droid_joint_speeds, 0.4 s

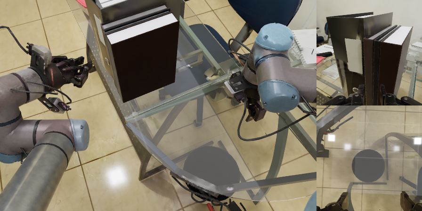R joints 64 -78 110 -121 -89 -297, 523 -412 109, -1 1 -100, 100 3 -1, 87. L joints 69 -52 87 -182 -121 -160, 769 0 244, 48 -74 -47, -85 -53 -2, 29. Camera 204 -3 871, 48 -19 -86, -38 -92 -1

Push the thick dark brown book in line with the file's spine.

[0.00, 0.00, 0.00, 0.00, 0.00, 0.00, 0.00, 0.08, -0.07, 0.01, 0.09, -0.07, 0.05, 0.09]
